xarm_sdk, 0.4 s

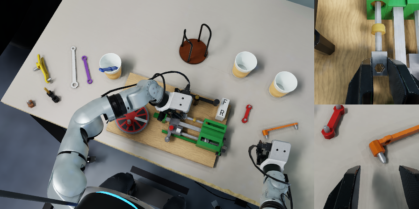R 377 -284 35, 81 20 -55, 25 -97 0, 37. L 341 -5 64, 9 -64 -76, -99 -11 -2, 16. Camera 61 -52 944, 30 14 -94, 43 -90 0
right.set_servo_cartesian([376.7, -283.8, 35.4, 179.7, -56.8, 14.4])
right.set_gripper_position(389)
left.set_servo_cartesian([340.8, -4.8, 63.6, -178.6, -40.3, -84.5])
left.set_gripper_position(165)

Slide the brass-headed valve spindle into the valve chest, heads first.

right.set_servo_cartesian([376.8, -283.7, 35.3, 179.7, -56.8, 14.5])
right.set_gripper_position(391)
left.set_servo_cartesian([342.8, -16.8, 63.6, -178.7, -40.0, -84.6])
left.set_gripper_position(0)
